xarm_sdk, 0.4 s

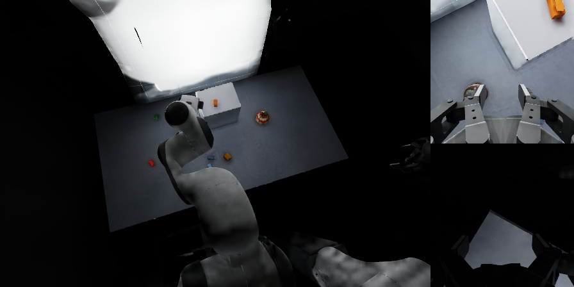R 338 -555 261, 14 9 -99, -53 85 0, 85. L 733 151 180, 29 -13 -95, -46 -89 -2, 45. Camera 356 166 1009, 30 -9 -95, -29 -96 0
right.set_servo_cartesian([337.9, -555.4, 260.7, 179.8, 9.4, -147.9])
right.set_gripper_position(849)
left.set_servo_cartesian([733.1, 150.6, 179.6, -178.6, -18.5, -28.1])
left.set_gripper_position(451)

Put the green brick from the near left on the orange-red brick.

right.set_servo_cartesian([337.9, -555.4, 260.7, 179.8, 9.4, -147.8])
right.set_gripper_position(850)
left.set_servo_cartesian([674.3, 204.1, 153.1, -179.6, -19.2, -34.0])
left.set_gripper_position(454)
